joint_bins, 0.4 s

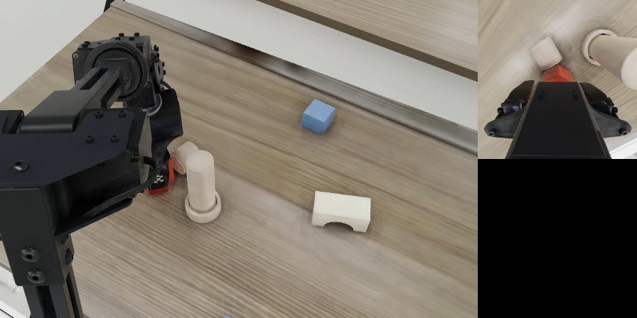R joints 29 18 13 2 59 74, 296 166 39, 0 -1 -100, -72 -70 0, 51. Camera -23 -120 583, 54 29 -79, 48 -88 0

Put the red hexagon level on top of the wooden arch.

128 128 129 128 127 128 129
